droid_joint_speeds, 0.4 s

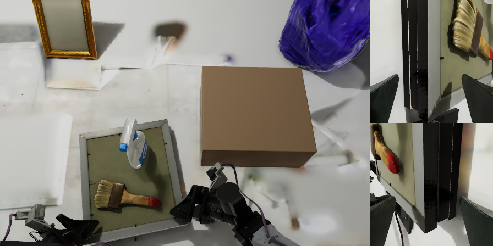R joints 35 68 10 24 -26 54, 161 7 49, 36 79 -50, 11 -57 -81, 87. L joints 88 86 31 -70 52 75, 117 289 51, 78 -39 -49, 13 -67 73, 87. Camera 3 0 963, 44 0 -90, 0 -100 0

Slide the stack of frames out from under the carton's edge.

[0.12, 0.15, 0.00, 0.19, 0.05, 0.09, 0.00, -0.04, -0.06, -0.14, 0.08, 0.01, -0.10, 0.00]
